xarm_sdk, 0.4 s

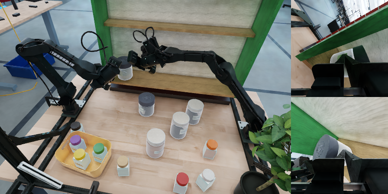R 238 163 200, 38 76 -52, 44 -65 -62, 0. L 194 258 188, 96 -9 -25, 19 -43 88, 0. Camera -593 -34 717, 74 11 -66, 16 -99 1
right.set_servo_cartesian([237.8, 162.5, 200.0, -130.2, -35.6, -0.4])
right.set_gripper_position(0)
left.set_servo_cartesian([194.0, 257.7, 187.6, 105.7, -23.5, 78.3])
left.set_gripper_position(0)

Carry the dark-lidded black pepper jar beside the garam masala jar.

right.set_servo_cartesian([232.1, 141.6, 196.5, -132.7, -32.8, 2.1])
left.set_servo_cartesian([180.9, 263.0, 185.2, 109.2, -27.7, 72.4])
